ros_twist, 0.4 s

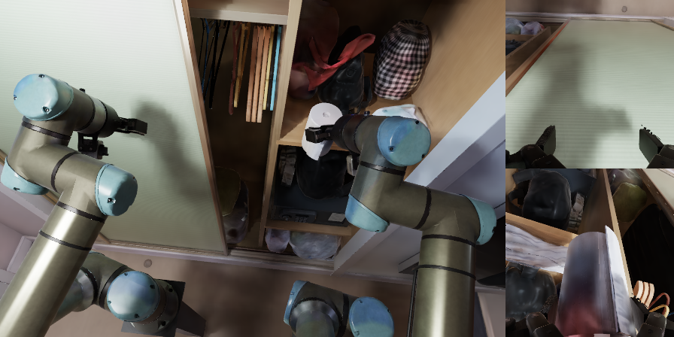R 407 -144 961, 64 24 -73, -36 93 -1, 78. L 365 366 931, 48 0 -88, -2 100 0, 88. Camera -97 2 1578, 51 3 -86, 10 -99 2

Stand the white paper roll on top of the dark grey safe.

right_twist: {linear: {x: -0.043, y: -0.018, z: -0.017}, angular: {x: 0.04, y: -0.05, z: -0.20}}
right_gripper: {position: 0.038}
left_twist: {linear: {x: 0.000, y: 0.000, z: 0.000}, angular: {x: 0.00, y: 0.00, z: 0.00}}
left_gripper: {position: 0.088}
